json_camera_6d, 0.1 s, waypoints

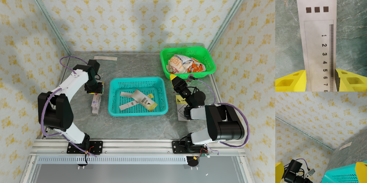R 199 -79 781, -59 -78 20, 26 5 96, 92. L -259 5 864, -4 42 90, 100 3 3, 34. Camera 855, 0 -50 -87
{"right": {"position": [0.199, -0.079, 0.781], "rotation": [0.761, -0.625, -0.176, 0.263, 0.049, 0.964], "gripper": 0.092}, "left": {"position": [-0.259, 0.005, 0.864], "rotation": [0.019, -0.905, 0.425, 0.999, 0.035, 0.029], "gripper": 0.034}}

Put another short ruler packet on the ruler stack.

{"right": {"position": [0.199, -0.078, 0.782], "rotation": [0.760, -0.626, -0.175, 0.265, 0.053, 0.963], "gripper": 0.092}, "left": {"position": [-0.268, 0.005, 0.893], "rotation": [0.058, -0.935, 0.350, 0.998, 0.053, -0.025], "gripper": 0.029}}
